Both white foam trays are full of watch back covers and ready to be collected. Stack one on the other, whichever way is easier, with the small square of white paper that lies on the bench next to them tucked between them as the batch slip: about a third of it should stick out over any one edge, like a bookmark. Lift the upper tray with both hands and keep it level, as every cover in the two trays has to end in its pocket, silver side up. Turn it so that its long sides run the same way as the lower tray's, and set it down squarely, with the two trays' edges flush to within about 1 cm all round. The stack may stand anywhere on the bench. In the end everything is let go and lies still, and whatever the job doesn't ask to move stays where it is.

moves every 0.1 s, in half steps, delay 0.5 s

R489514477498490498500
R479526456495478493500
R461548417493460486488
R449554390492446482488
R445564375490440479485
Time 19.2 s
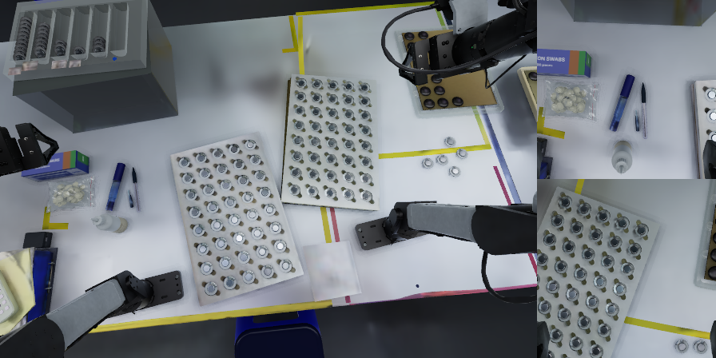C573 R575606340487588545597501526099 L393607297491589546597497523098

R447566373490438479491
R451572372487440476488
R455574373485442474492
R459574374485444474488
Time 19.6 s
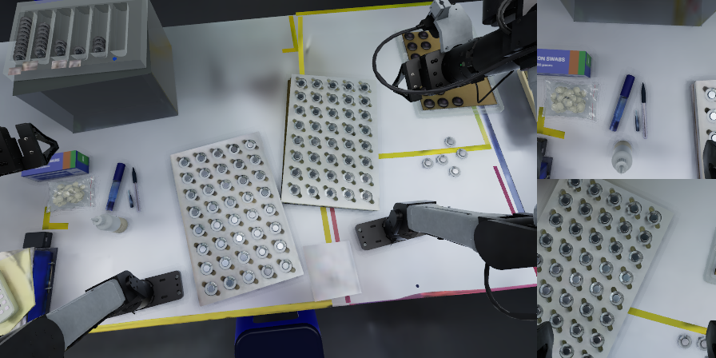C573 R571612332484590540593499537090 L393607297491589546597497523098

R464576377485450474492
R468576378487454475488
R467574382489458475491
R467574386489462475489
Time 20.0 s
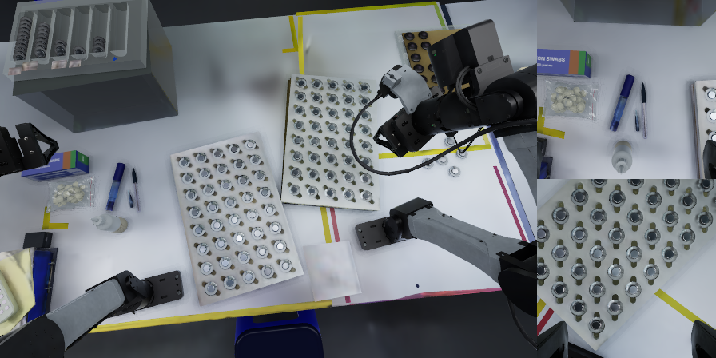C573 R559623312480593530572494569074 L393607297491589546597497523098

R463572391491464477494
R458580398490464479500
R454584397490460481500
R458600413489458483500
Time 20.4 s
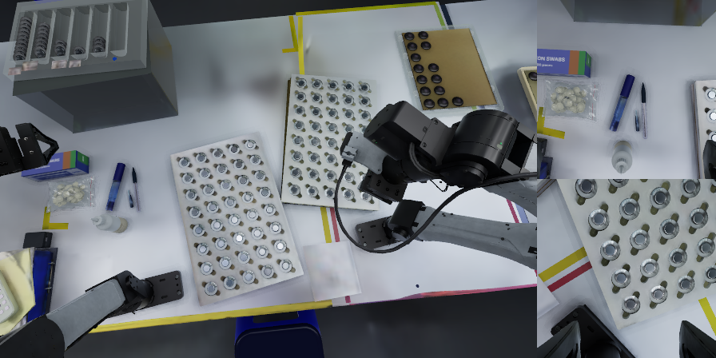C573 R549635289483597515538493592059 L393607297491589546597497523098

R464612426487454487500
R477600456489470493500
R483580476492482500500
R485540486495490505500
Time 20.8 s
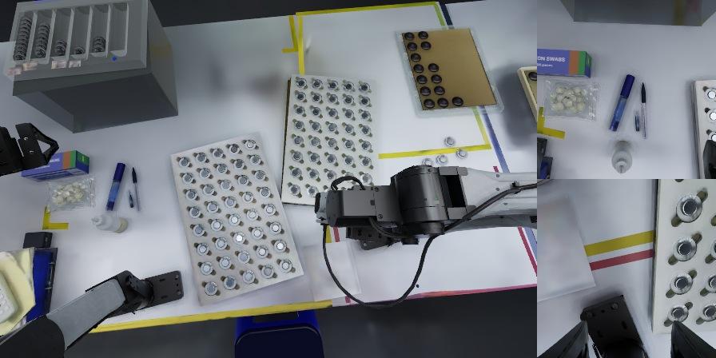C573 R543648270494600506508494599051 L393607297491589546597497523098

R490518491497492503500
R497504493498494502500
R507502495
R513502497499496496500
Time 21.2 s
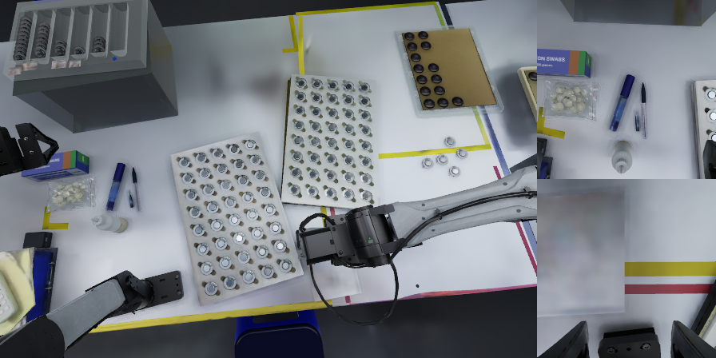C573 R539666260503600502489499599051 L393607297491589546597497523098

R515502497499496494500
R515502499499496494500
R512502501499498494500
R512502501
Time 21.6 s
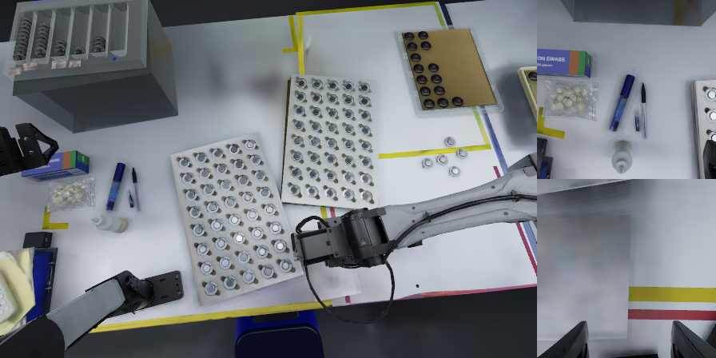C573 R536669259499600500487499599051 L393607297491589546597497523098

R510502502
R506500501
hold
hold
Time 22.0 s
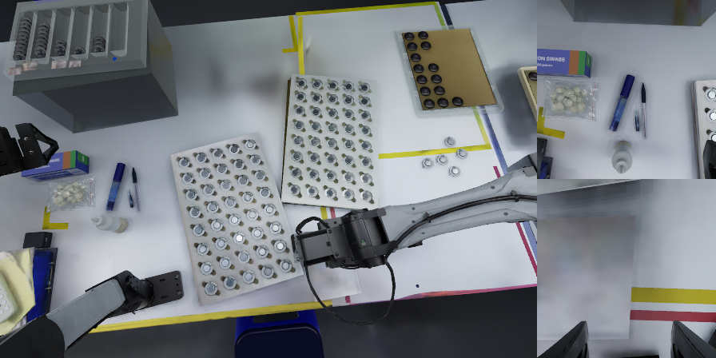C573 R536669259499600500486500599051 L393607297491589546597497523098

hold
hold
hold
R500514498
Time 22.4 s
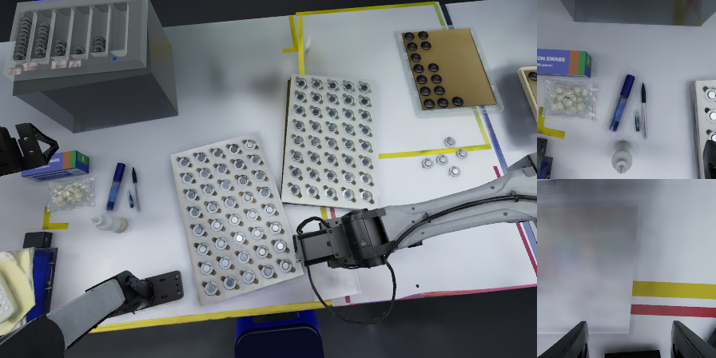C573 R537669259501600500485501599051 L393607297491589546597497523098

R501528494500502502500
R501546494500504502500
R495552493501506504500
R487548493501508506500
R483540494498506508500
R481532496498506510500
R481528496498504510500
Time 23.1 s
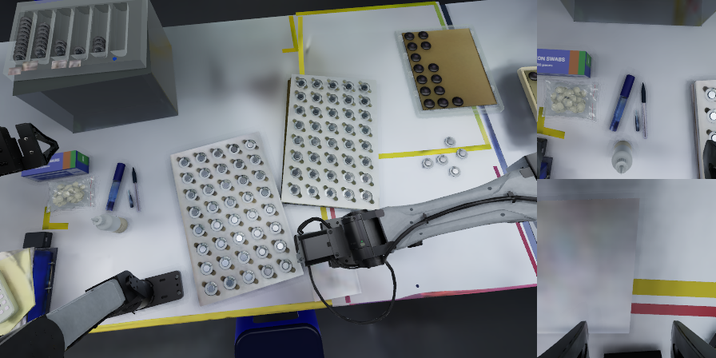C573 R539672259503600500485500599051 L393607297491589546597497523098

R484520496498504508500
R484518496499504506500
R486516497499504506500
R490520498499504504500
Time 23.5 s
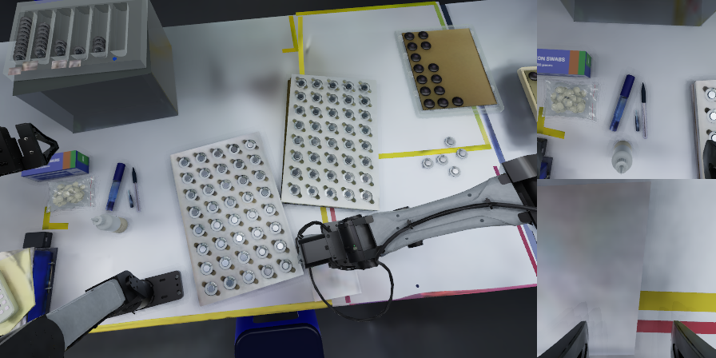C573 R540679258505600500486500599051 L393607297491589546597497523098

R492520498499504504500
R492518498499504504500
R494516499501504504500
R494514499501504504500
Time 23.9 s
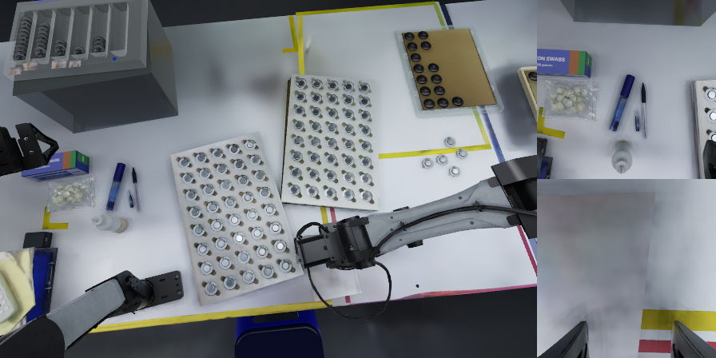C573 R539683258503600500486500599051 L393607297491589546597497523098

R494514501501504504460
R494514499499504504460
R494514509505506503468
R498516502502506502484
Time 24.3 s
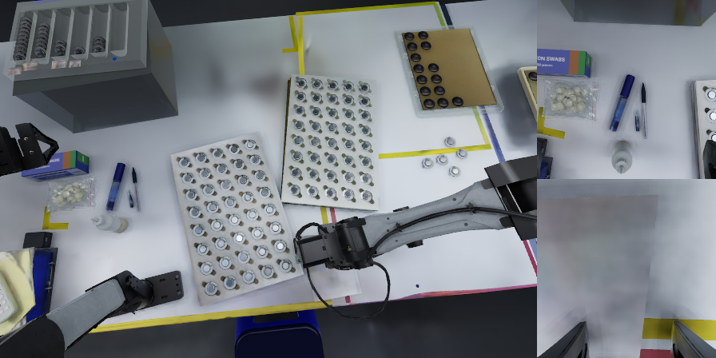C573 R539684258503600500486500599051 L393607297491589546597497523098

R500518498498504502493
R500514498498504502492
R500514498498504500492
R500514498
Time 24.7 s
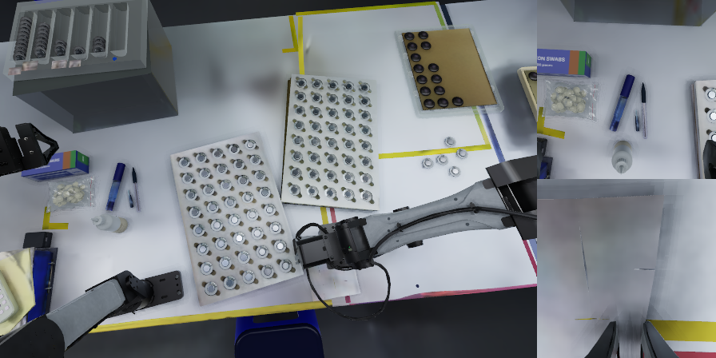C573 R538683258502600500486500599012 L393607297491589546597497523098

R500514498
R500514498
R500514498
R500514498
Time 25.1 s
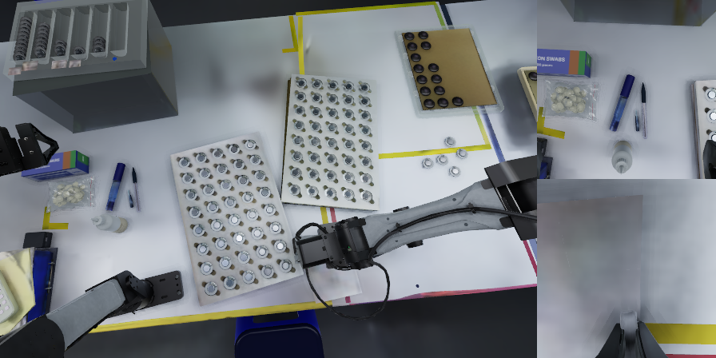C573 R538684258502600501486500599009 L393607297491589546597497523098

R500514498
R500514498
R500514498
R503488497
R503462495
R502422490
R499384485
R496366474
R507368469
R515378462502506492492
R516382458504508491492
R512402464504508493492
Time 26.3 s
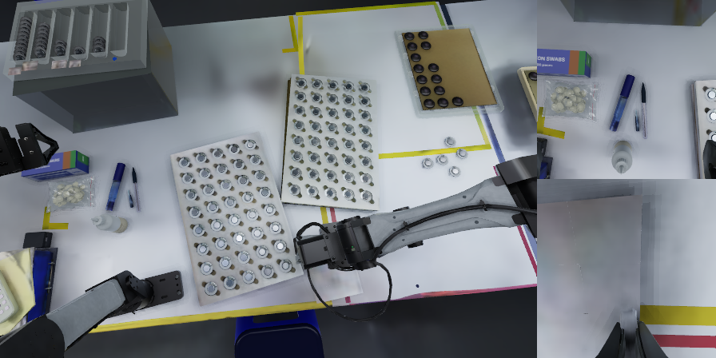C573 R538678257501600500486500599009 L393607297491589546597497523098

R511424472504510491492
R514460491504510491492
R512480501504510493492
R509492504503508497492
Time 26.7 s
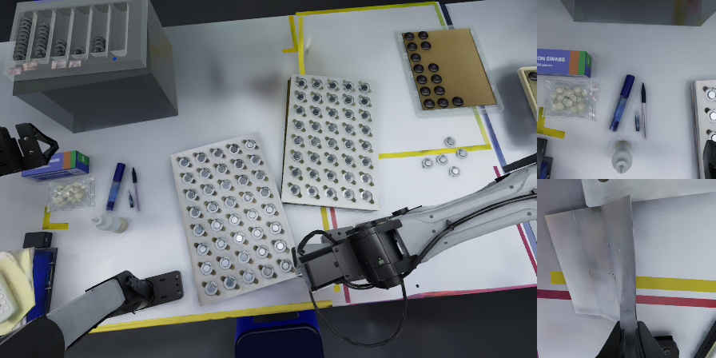C573 R535657251497600498484501599009 L393607297491589546597497523098

R504492501
R498492498
R497492497
R495494497
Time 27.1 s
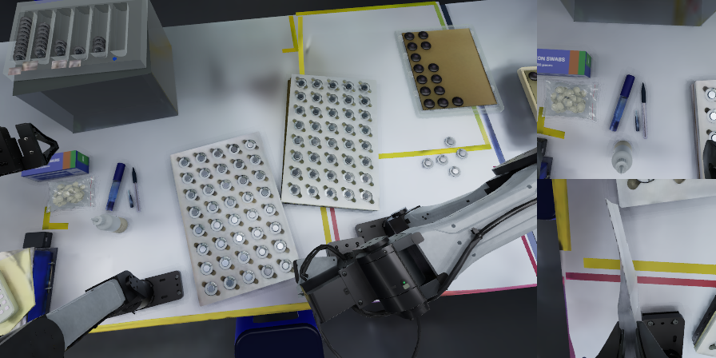C573 R535645245500600499485501599009 L393607297491589546597497523098

R496496499
hold
hold
hold
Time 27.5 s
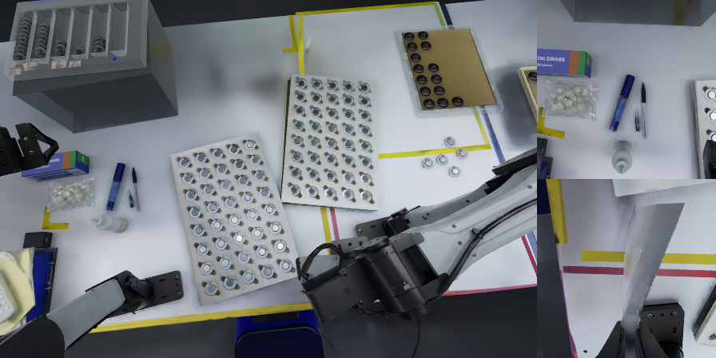C573 R537645246502600500487501599009 L393607297491589546597497523098

hold
hold
hold
hold
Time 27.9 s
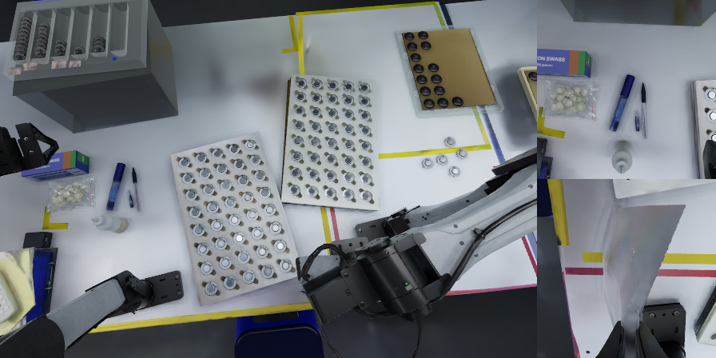C573 R536645246502600499489501599009 L393607297491589546597497523098

hold
hold
hold
hold
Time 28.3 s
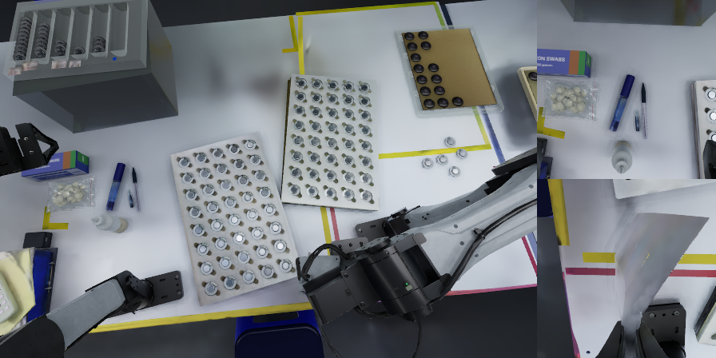C573 R536645246502600499489501599009 L393607297491589546597497523098

hold
hold
hold
hold
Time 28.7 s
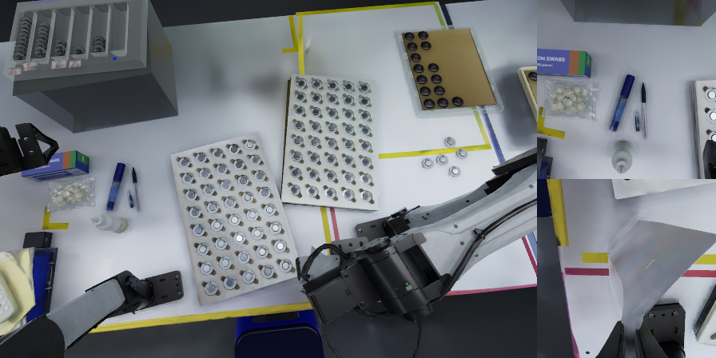C573 R536645246501600500489500599009 L393607297491589546597497523098

hold
hold
hold
hold
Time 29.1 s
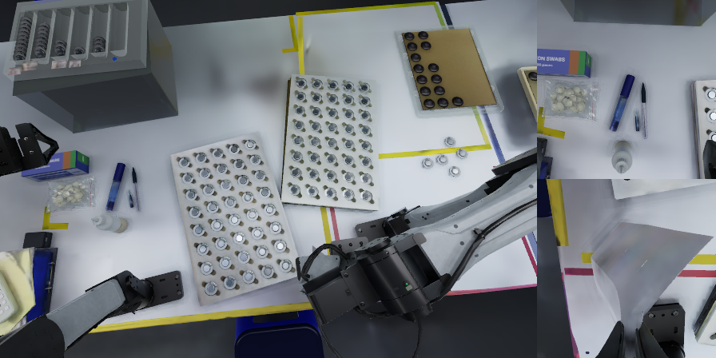C573 R536645246501600500489500599009 L393607297491589546597497523098

hold
hold
hold
hold
